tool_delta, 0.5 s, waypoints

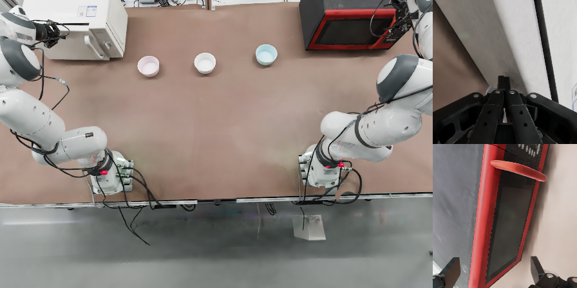R 719 847 820, -16 82 55, 22 57 -79, 87. L -770 980 849, 24 83 50, 38 -56 74, 0. Camera 1202, -1 96 29, 100 1 0

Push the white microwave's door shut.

R500500500500500500500 L504511507498501496499
